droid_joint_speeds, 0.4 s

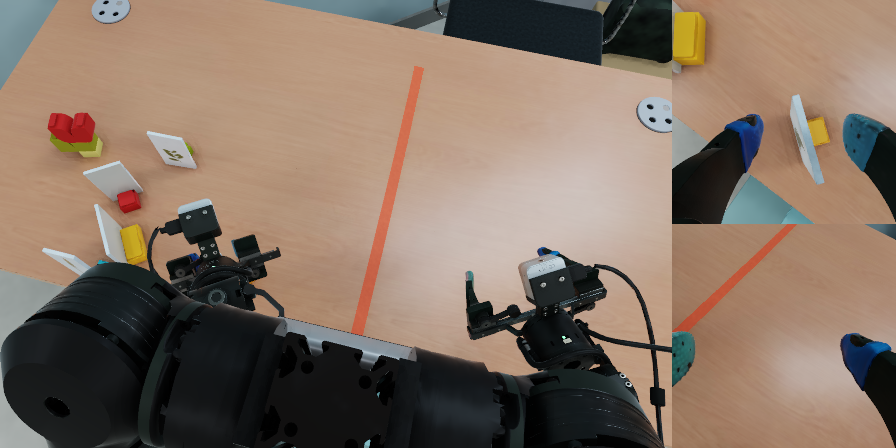R joints -42 31 12 117 17 22 -6, 229 -180 194, 80 39 -45, 49 -86 14, 92. L joints 38 2 2 125 5 36 47, 175 218 134, 51 40 -76, 56 -83 -6, 49. Camera -9 -5 797, 38 9 -92, 23 -97 0

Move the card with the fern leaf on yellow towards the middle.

[0.00, 0.00, 0.00, 0.00, 0.00, 0.00, 0.00, 0.00, -0.16, -0.01, -0.11, -0.47, -0.27, -0.08, -0.39, 0.52]
